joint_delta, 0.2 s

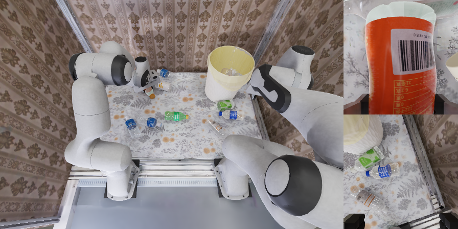R joints -16 -45 -8 -163 -8 117 47, 272 -431 309, -2 -1 -100, -34 -94 2, 78. L joints -9 37 -2 -117 2 154 4, 574 203 30, -1 0 -100, 49 -87 0, 55. Camera -169 6 952, 49 2 -87, 0 -100 -3

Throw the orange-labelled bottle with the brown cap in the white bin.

L495470498491499478494495
